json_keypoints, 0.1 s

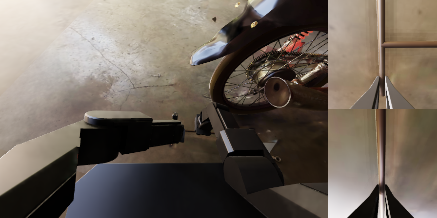R 494 -162 33, -1 6 -100, -99 11 2, 9. L 453 -26 32, 7 -2 -100, -13 -99 1, 9. Base. Camera 219 23 755, 49 -1 -87, 0 -100 0
{"right": {"points": [495.0, -169.1, 152.8, 508.0, -163.7, 32.8, 479.4, -160.4, 33.3]}, "left": {"points": [445.1, -23.4, 151.5, 451.5, -40.3, 32.0, 455.1, -11.8, 31.6]}, "base": [0.0, 0.0, 0.000]}

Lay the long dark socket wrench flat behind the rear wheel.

{"right": {"points": [498.1, -164.5, 162.2, 507.9, -159.3, 42.3, 488.1, -156.6, 42.4]}, "left": {"points": [451.3, -18.1, 159.9, 458.7, -31.2, 40.5, 461.5, -11.4, 40.1]}}
